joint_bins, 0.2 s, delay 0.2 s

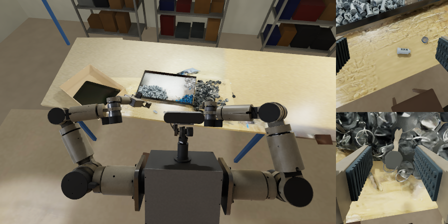R joints 70 102 138 76 95 -57 -79, 487 -174 84, 48 -13 -87, -26 -97 0, 40. L joints -78 61 7 -110 -87 65 -57, 489 220 161, 55 -32 -77, -50 -87 0, 75. Camera -166 37 1035, 55 4 -83, 4 -100 -2

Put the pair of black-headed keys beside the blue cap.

127 129 126 129 127 130 130 134 128 128 128 128 128 128 128 254
